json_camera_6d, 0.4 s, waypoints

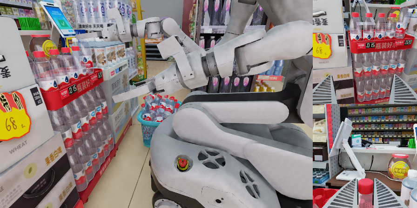R -347 -312 756, -99 8 9, 5 -40 91, 31. L -87 -39 508, -86 22 47, 36 -39 85, 119. Camera 782, 0 -91 -40
{"right": {"position": [-0.347, -0.312, 0.756], "rotation": [-0.110, -0.911, -0.397, 0.051, -0.404, 0.913], "gripper": 0.031}, "left": {"position": [-0.087, -0.039, 0.508], "rotation": [-0.364, -0.897, -0.252, 0.365, -0.386, 0.847], "gripper": 0.119}}

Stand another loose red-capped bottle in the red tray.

{"right": {"position": [-0.346, -0.286, 0.767], "rotation": [-0.105, -0.909, -0.403, 0.052, -0.410, 0.911], "gripper": 0.000}, "left": {"position": [-0.087, -0.039, 0.508], "rotation": [-0.364, -0.897, -0.252, 0.365, -0.386, 0.847], "gripper": 0.119}}
